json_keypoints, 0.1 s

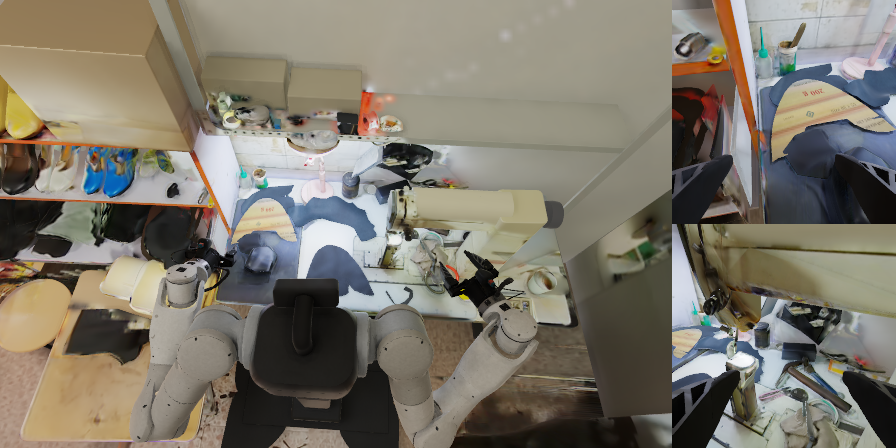R 251 -398 289, 88 39 -27, 40 -91 1, 82. L 360 301 150, 77 -19 -62, -22 -97 2, 82. Camera -174 -40 1296, 47 -2 -88, -1 -100 2
{"right": {"points": [145.2, -444.1, 321.7, 230.3, -350.8, 288.8, 271.7, -444.5, 289.7]}, "left": {"points": [267.9, 323.7, 224.3, 348.3, 251.5, 151.3, 371.1, 351.3, 149.4]}}

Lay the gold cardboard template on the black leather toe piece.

{"left": {"points": [289.6, 293.7, 231.9, 366.4, 225.6, 151.4, 383.4, 326.5, 147.3]}}
